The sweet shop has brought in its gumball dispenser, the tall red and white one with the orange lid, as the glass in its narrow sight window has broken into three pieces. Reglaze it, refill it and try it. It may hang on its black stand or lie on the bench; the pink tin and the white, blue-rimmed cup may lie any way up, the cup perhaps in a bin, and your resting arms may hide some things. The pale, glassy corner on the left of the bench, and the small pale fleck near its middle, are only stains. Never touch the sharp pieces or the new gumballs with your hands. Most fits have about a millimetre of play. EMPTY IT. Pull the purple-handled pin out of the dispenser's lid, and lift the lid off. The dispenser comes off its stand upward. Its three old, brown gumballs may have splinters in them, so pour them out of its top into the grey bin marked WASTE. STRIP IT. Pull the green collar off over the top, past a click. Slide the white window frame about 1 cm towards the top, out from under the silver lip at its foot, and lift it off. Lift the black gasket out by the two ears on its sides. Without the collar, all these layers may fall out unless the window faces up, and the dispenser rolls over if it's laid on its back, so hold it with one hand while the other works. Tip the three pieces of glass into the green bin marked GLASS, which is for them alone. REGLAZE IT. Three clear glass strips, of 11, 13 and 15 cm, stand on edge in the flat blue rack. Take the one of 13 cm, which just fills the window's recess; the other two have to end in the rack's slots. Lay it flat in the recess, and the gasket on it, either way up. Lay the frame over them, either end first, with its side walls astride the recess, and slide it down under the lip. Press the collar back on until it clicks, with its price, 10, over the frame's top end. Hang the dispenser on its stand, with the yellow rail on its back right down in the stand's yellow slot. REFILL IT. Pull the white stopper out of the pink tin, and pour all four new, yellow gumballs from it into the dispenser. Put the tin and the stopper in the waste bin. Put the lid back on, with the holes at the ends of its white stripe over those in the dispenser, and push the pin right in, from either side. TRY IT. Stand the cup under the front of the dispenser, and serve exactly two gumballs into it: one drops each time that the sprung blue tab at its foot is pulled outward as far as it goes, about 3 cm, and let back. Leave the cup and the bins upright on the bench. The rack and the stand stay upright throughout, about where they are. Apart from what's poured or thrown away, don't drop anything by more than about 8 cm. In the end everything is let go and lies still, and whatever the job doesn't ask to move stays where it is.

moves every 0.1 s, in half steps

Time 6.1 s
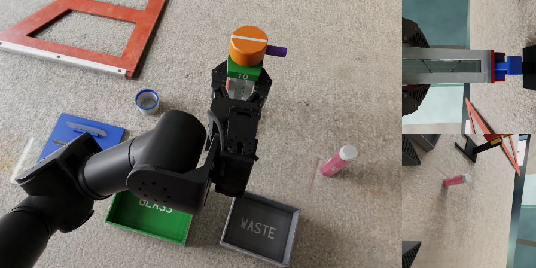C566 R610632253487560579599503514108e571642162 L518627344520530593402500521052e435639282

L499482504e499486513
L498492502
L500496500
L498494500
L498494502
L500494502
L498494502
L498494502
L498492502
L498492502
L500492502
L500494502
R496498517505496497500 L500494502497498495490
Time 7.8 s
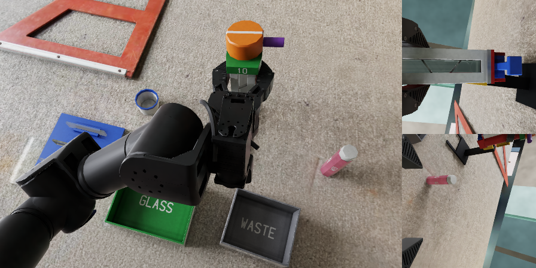C566 R607629268482549585596490526098e568647169 L519626344524538589403519518052e436640282

R466492610532472485485 L513494501468494454490e495504497
R455492614535470484485 L511494506464494448490
R444492612539466481491 L511496506462494445490
R432496603541466481494 L513496503460492445490
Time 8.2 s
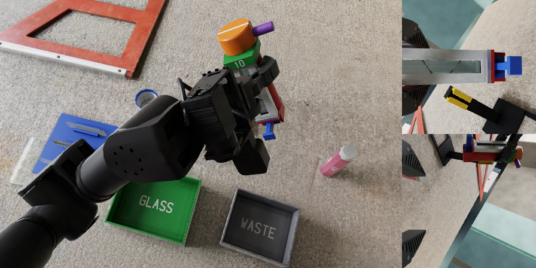C566 R597627290468529590585467541082e565652177 L523626344537550578417556504052e436643279

R422498596541466479500e502508528 L513496503460492445490e487510488
R410500585541464479500e515502523 L513496503462494447490e476508495
R399506573538462478500 L508496507467492452490
R393506566541462479500 L509496504470494457490
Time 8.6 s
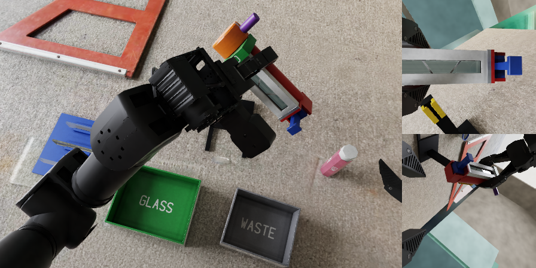C566 R579626306448509585565440546080e565654185 L526626344553553566442580483052e434646275

R393502562540464477500 L509496502471496461490e485510489
R403504555537468480500e533496567 L505494503479496468490e476500501
R413500551533470483500e539490569 L501496506485496477490
R431506539525474484500 L506494499488498482490
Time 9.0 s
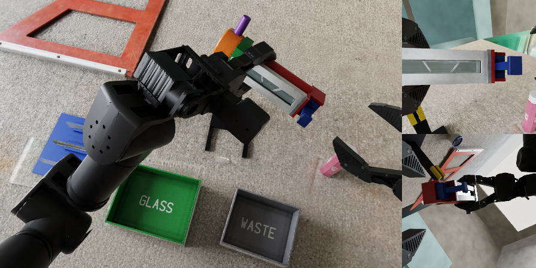C566 R560626316431498573545421540080e570653199 L527627344562551559460586468052e432647274

R442500535522480487500 L503494503493498487490e481494508
R462500524514488491500 L501492504498498492490e471486518
R473498518511490494500e516490529 L498492502
R486500509505494497500e517492513 L503488497
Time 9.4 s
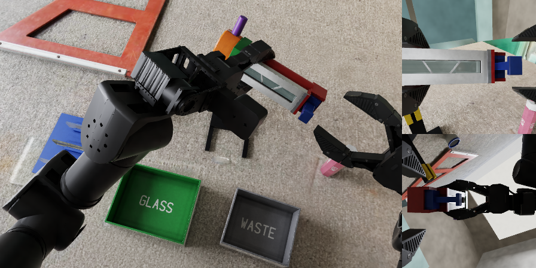C566 R552626321425495566537414536080e572652208 L527627344564550559463586466052e429646275

R497500503 L502490500
L502492502
L502492502
L500492502e495494507
L500492502
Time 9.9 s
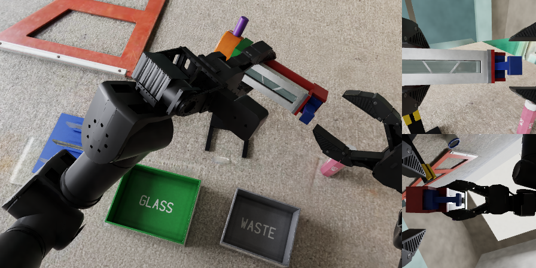C566 R552626321424495565536414536080e573652208 L527627344564550558463586465052e428646275

L500490502
L502490500
L502490500
L502490500
L500492502
L500490502
L500492502
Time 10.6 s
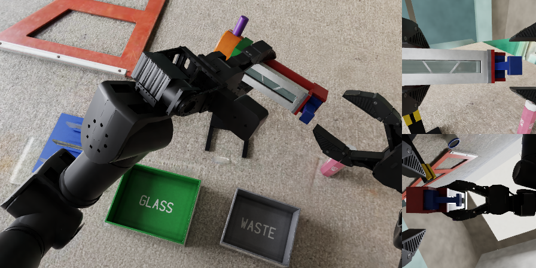C566 R552626321424495565536414536080e572652209 L528627344564550559464587466052e428646275

L500494500
L500494500
L500494500
L500496502
L500496502
R484500514 L500496502
R469500527 L500496502
R455500536 L500496500
R452498541 L500496500
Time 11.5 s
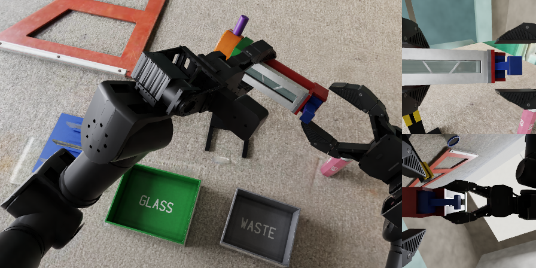C566 R546627326425495565536414536080e570652212 L528626344564550559464587466052e428646275

R450498543500498502500e497496525
R450496543e505492523
R458504534
R465500526
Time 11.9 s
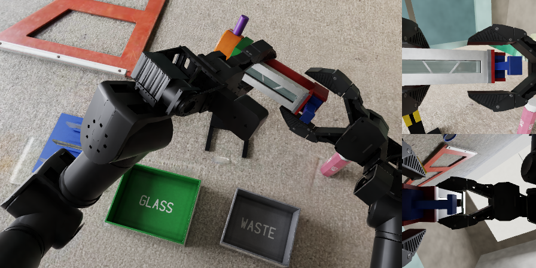C566 R537627333424495565537414536080e570652216 L528626344564550559464587466052e428646275

R481498516500500502460
R491498508500500502460e520492498
R498502502498500500465e529490492
R500506498498498498484
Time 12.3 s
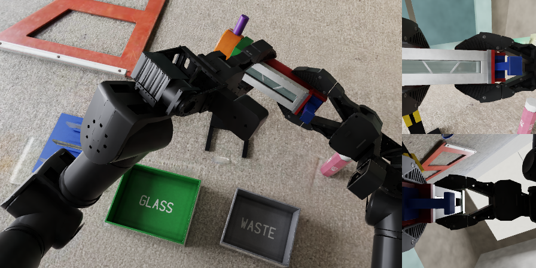C566 R536626335424494565537414536052e571651217 L528626344564549559464587466052e428646275

R500502500500500500487
R500502500500500500487
R500502500500500500487
hold
L500500502500500500526
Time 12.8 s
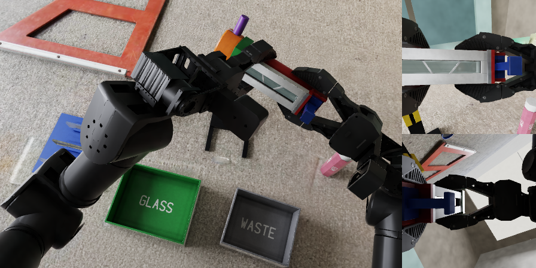C566 R536626335424494565538415536052e572651217 L528626344564549559464587466053e428646276

L500500502500500500526
L500500500498500500522
R500496500 L500506498498500502509e481488514
R500494500e516494497 L500508498e477486517
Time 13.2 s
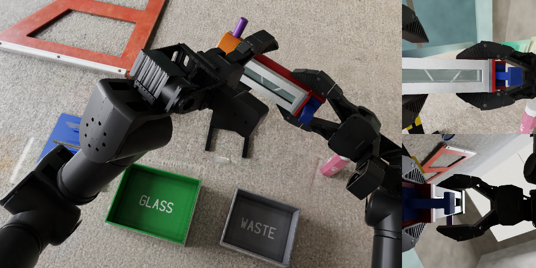C566 R535627335424494565537415537052e572650217 L528624345564548560465588466077e427645277

R500494500e518494496 L499510496
R500496500 L488502482
R500494500 L473492471
R500494500 L456474456
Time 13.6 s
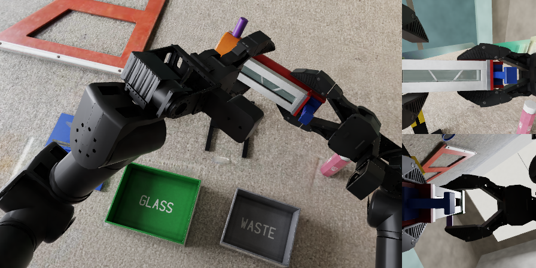C566 R535627335424495565537415537052e574650216 L524621341564548560465588467077e423643278

R500494500 L441466445e457496499
R500494500 L442446451502514508490e449472521
R500494500 L448432460507524515490
R491504486496494501490 L445430481515534521461
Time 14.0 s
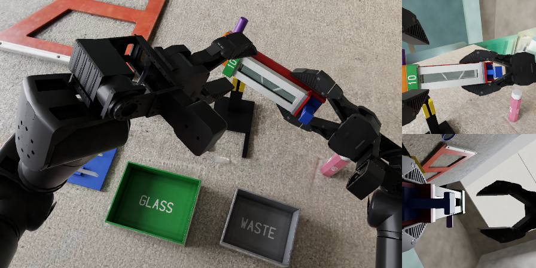C566 R535627334423495564537415537052e574650216 L514609331569551552455586475066e414637282

R482510471495490503490 L447446483516544527466
R464524448489480504490 L437476493519546531475
R450534429483474506490 L437496491521552532491e422418525
R444540420481470508490 L434510490520554535500e431414523
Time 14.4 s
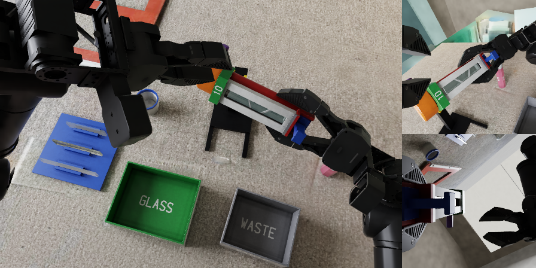C566 R528633323415497552533420550052e575650211 L503604325573560532435575509037e402623289

R441544415479468509490 L433510492520552537500
R449540425481472506490 L438514489518552535500
R456532438485476505490 L443512490517550531500
R468520456491484506490 L449526492514542528500e485434516
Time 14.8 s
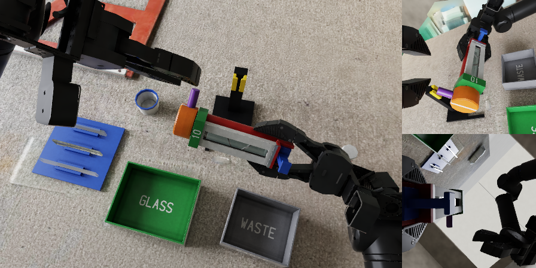C566 R518640309407499536526429565052e576650206 L492605321568572514431556545037e399610294

R477514468493488504490 L456540495512536526500e482442510
R490506484497494503490 L460558496509530525500
R497500497 L471568496508524519500
L477558497505516513500
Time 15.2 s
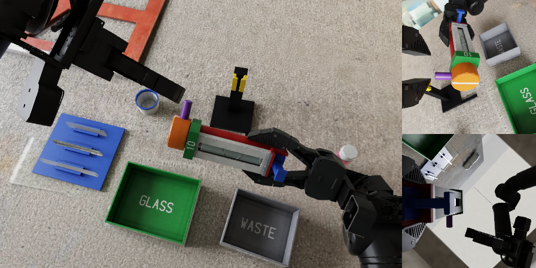C566 R516642307405499532524430568052e576650205 L485614320560580507435543563037e397603295

L483544496502512510500e483482496
R500496500 L489526498499506506500e483478496
R500496500 L489512506
L493510504
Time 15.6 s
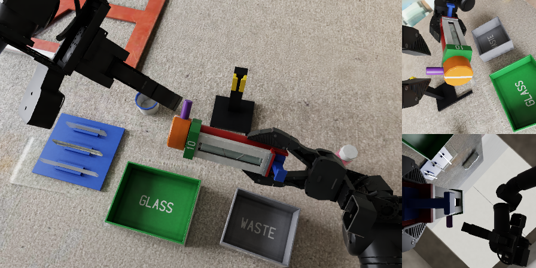C566 R516642306405498532524430568052e576650205 L484618319558581505437541565037e395601295

L495508503
L494508501
L494508501
L494510501
L494510501
L495508503
L495508503
L494510501
L494508501
L494508501
L503524503
L509538504
L516548501498502500500
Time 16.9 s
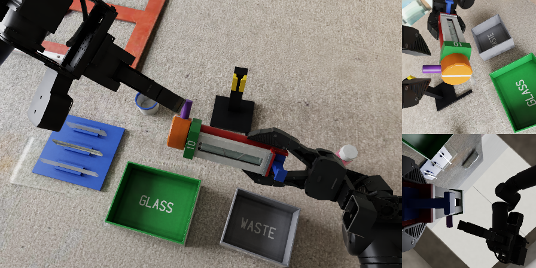C566 R516641307405498532524430568052e576650206 L486622320558582505437541566037e396603295

L517550503e503516497
L515546503e502510498
L507542505498502502500
L502528502498502502469
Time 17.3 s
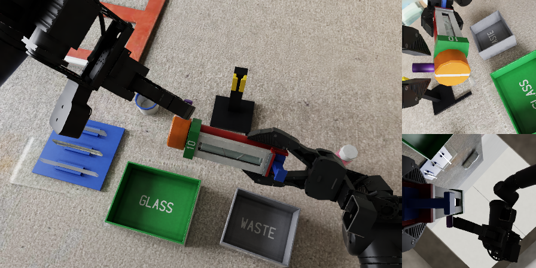C566 R516641307405498532524430568052e576650206 L490628320559581504438542567033e398606295

L498516500498500502468
L496508501498500502477
L496508501498500502491
L496508501498498502491
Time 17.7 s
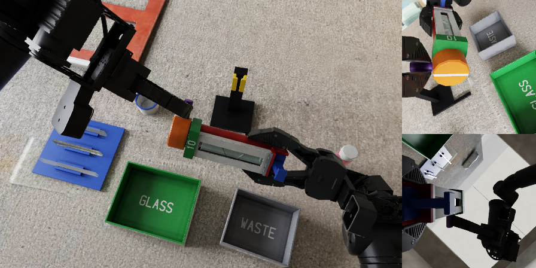C566 R516641307405498532525430567052e576650206 L490629320559581504438542566015e398606295

L496508501500500502491
L494508501
L494508501
L494508501
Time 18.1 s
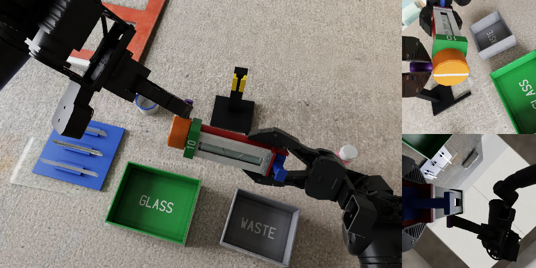C566 R516641307405498532525430568052e576650206 L490629320558581504438541567016e399606295

L494508501
L496508501
L496508501
L496506501
L498504500
L498504500
L496504501
L496504501
L498504500
L498504500
L496504501
L496504501
L498504500
L503492514
L508478527
L510468537
L510464539
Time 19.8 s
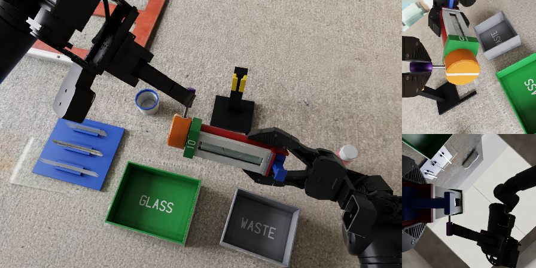C566 R516641307405498533525430567052e576650206 L491624325558581503438542567016e402602297

L513462540
L513462542
L507478543494490501490e519458512
L503492542490482502490e508466507
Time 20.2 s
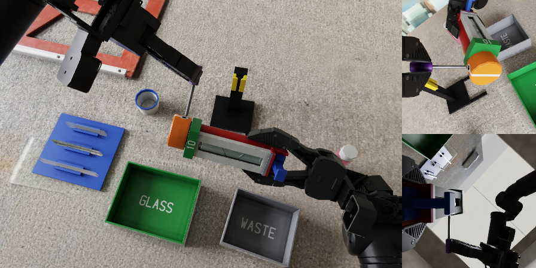C566 R516641307405498532525430568052e576650206 L494618333558581503436544563016e408595301

L494510550485470505490
L493522555480460504490
L488540560475450505490
L484550561469442507490
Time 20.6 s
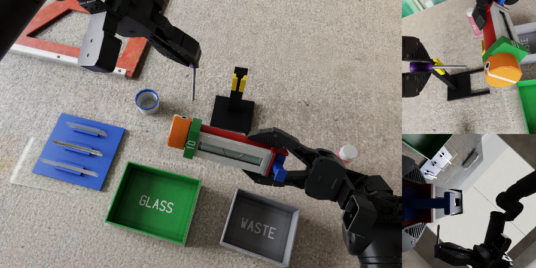C566 R516641307405498532525430568052e576650206 L493622344555583508420550533016e407595300

L479564543465438508490
L476572522464436506490
L472584496465438508490
L473590477467440507490
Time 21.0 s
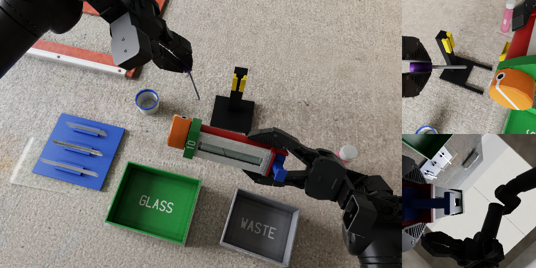C566 R516641307405498532525430568052e576650206 L488636349547588511415548480016e399602296

L473594469466440505490
L471596467464438506490
L470596466465438508490
L472594465465440508490
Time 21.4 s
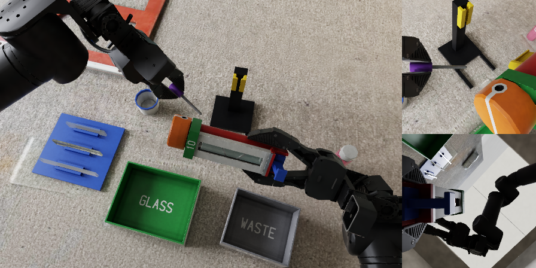C566 R516641307405498532525430568052e576650206 L483654344539591509434535434016e391609290

L474592465464440506490
L472592467464438506490e499548478
L473586469466444505490e506550480
L481576469468448503490
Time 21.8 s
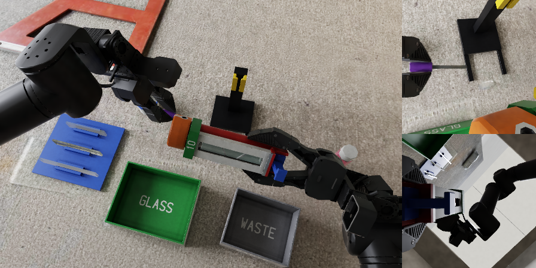C566 R516641307405498532525430568052e576650206 L477671339534594503469514406016e391617286

L483564477474456503490
L485558479478462503490
L491564486486476501490
L496572491492488502490
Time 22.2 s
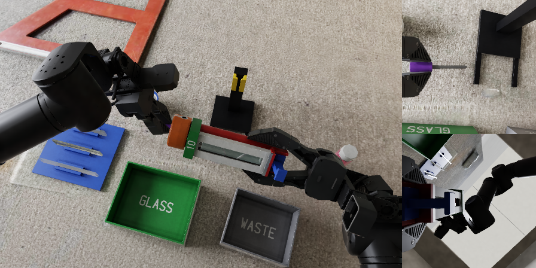C566 R516641307405498532525430568052e576650206 L475683336532595499491502400016e392623284

L496560493494496501490
L497544495
L497524497
L499510494
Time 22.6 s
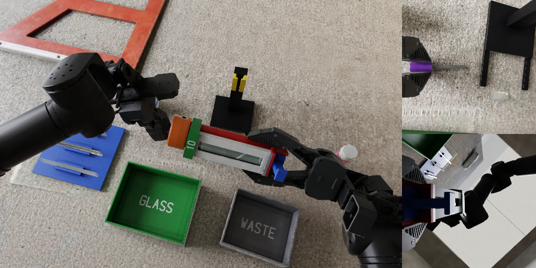C566 R516641307405498532525430568052e576650206 L474690336532595498492500400016e393626282

L501502496
L501502496
L501502496
L501502496
L501502496
L501502496
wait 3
L500502500500500500516
L500502500500500500516
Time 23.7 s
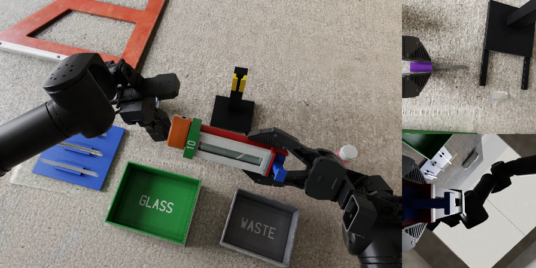C566 R516641307405498532525430568052e576650206 L474690336532595498492500400021e393626282

L500502498500500500514
L498502498500500500506
L498478500
L498456502
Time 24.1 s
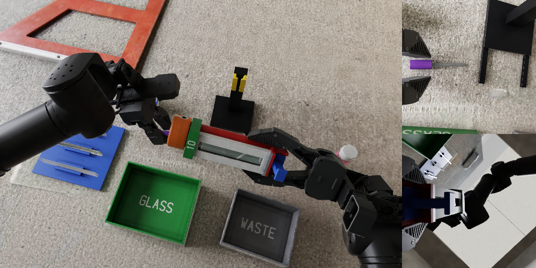C566 R516641307405498532525430568052e576650206 L474688335532595497492499400030e393625283

L496420501499500496500
L491400498496500493500
L485380497495500485540
L481374488491500479540
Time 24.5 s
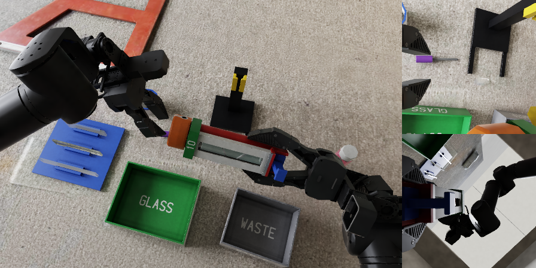C566 R516641307405498532525430568052e576650206 L473668332539592491491494401048e389619283

L487374478486500474540
L499376467483500469525
L514390458480500465513
L521400453479502461506
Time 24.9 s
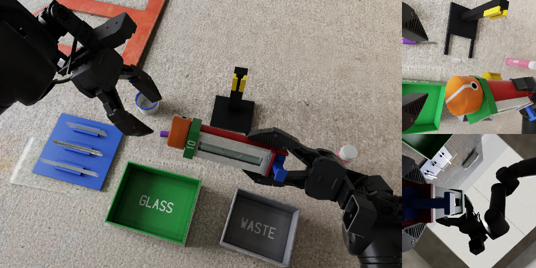C566 R516641307405498532525430568052e576650206 L474645323559578478487482402082e384616281

L523420454480502465500
L519436463484500473500
L515456474488500480500
L509468484493500487500
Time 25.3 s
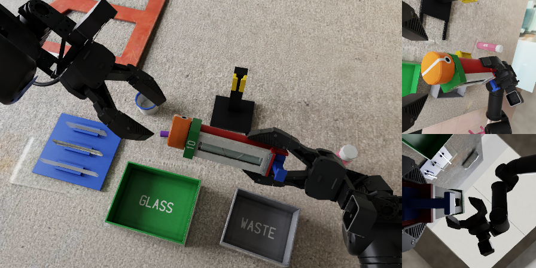C566 R516641307405498532525430568052e576650206 L478633316571563469482474405082e383620279

L503486493496500493500
L500494500
hold
hold
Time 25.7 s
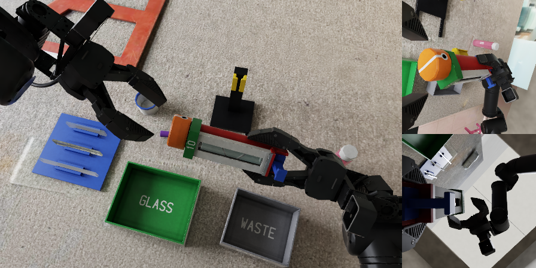C566 R516641307405498532525430568052e576650206 L478632315572562468481473405082e384621278

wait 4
L512508497
L523518495
L533528491
L536532488500500502500
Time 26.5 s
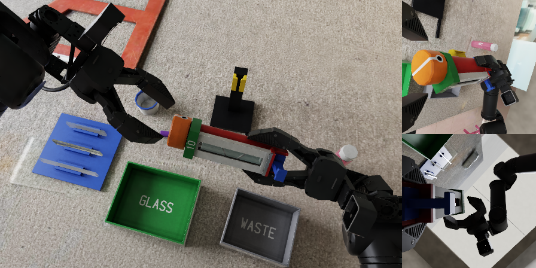C566 R516641307405498532525430568052e576650206 L483635314573561469482474405082e386623279

L530526487
L524520489
L513514495500500500465
L503508497500500500465
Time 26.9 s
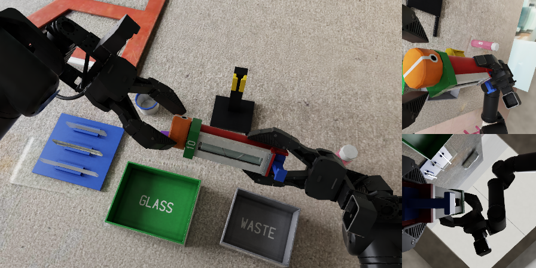C566 R516641307405498532525430568052e576650206 L487638313573561469481474405069e388626279

L500504500500498502472
L500500500500498502486
L500500500500500500486
L500500502500500500486
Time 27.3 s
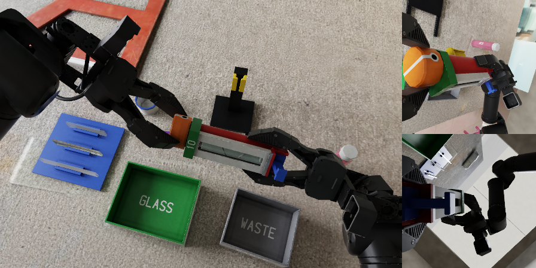C566 R516641307405498533525430568052e576650206 L487638313573562469482474405062e388626279

hold
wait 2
L482500504
L465498508
L450496513
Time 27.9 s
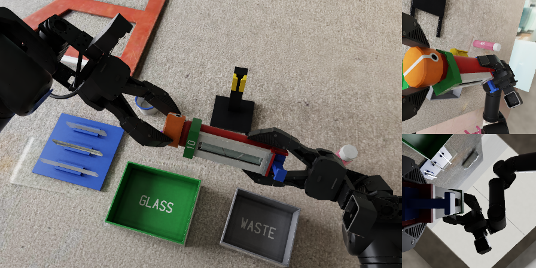C566 R516641307405498532525430568052e577650205 L483638314572562469482474405062e386624278

L446494516502500500490
R515506484492500502490 L464506522509508506490
R531512471484502503490 L485518528515514511490
R560528446471502508490 L504530536524524517490
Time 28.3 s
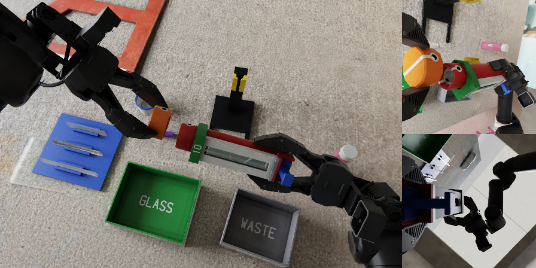C566 R520642302406498533527436572052e579648200 L477640319567568470476481405062e384620279

R579538428462502512490 L508538545531530522490e526462546
R591548417453504512490 L514546554536536527490e540458553
R592548413453504512490 L514554565542540532490
R593548410453502512490e529452408 L516556564544544534490
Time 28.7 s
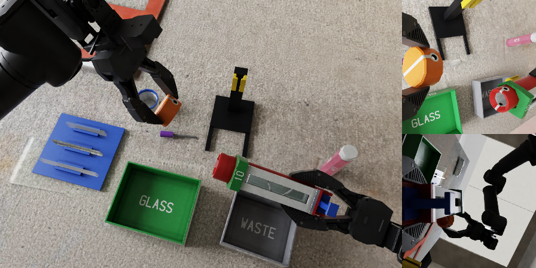C566 R538650286406498535533464587052e589640182 L479650331544587478453501412062e393614289

R593548410452502512490e521450418 L516554566544544534490
R594544412453504512490 L515554568544542532490e554466540
R594544412453504512490 L514554566544542532490e550464534
R584542423457502511490 L511554569546542535490
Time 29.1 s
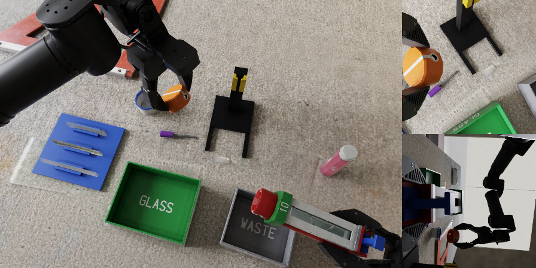C566 R556657269407500537537497593052e593629169 L482661346518598500427513433062e405608296

R573538431463502508490 L515556568546544533490
R553528450473502506490 L514556566544544534490
R537522463480502504490 L512556567544542534490
R519512482490500502490 L515550560539540530490
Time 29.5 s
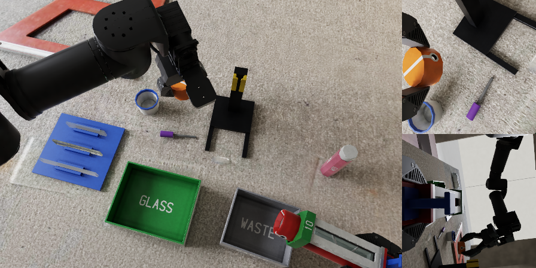C566 R566662261408502538538514591052e596623164 L486671361500595531407511464062e415607300

R509506492 L511546553535536527490
L508542545532530524490
L506540538527526521490
L505554522515516513490
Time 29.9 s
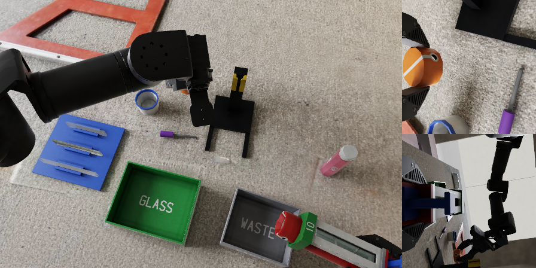C566 R566662260408502538538514591052e596623164 L488679370494586551401502485062e421608301

Re513486505 L500566510508508507490
Re513484505 L496560501
R500504498 L495544497
L500520498
